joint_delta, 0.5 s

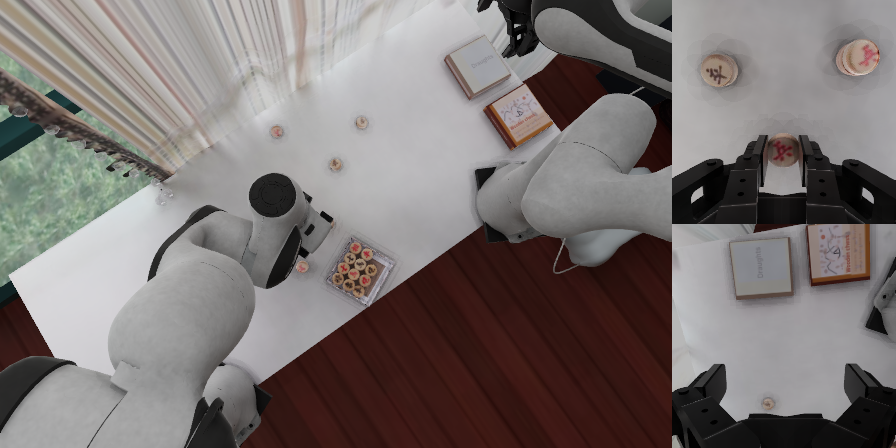R joints -46 -57 -21 -160 -18 104 63, 272 -419 312, 0 1 -100, -99 15 0, 85. L joints 3 6 8 -156 -3 161 61, 225 55 57, -1 0 -100, -35 94 1, 22. Camera 69 54 1061, 10 -8 -99, -56 -83 1

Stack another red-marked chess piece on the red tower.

L454397467377545522378478
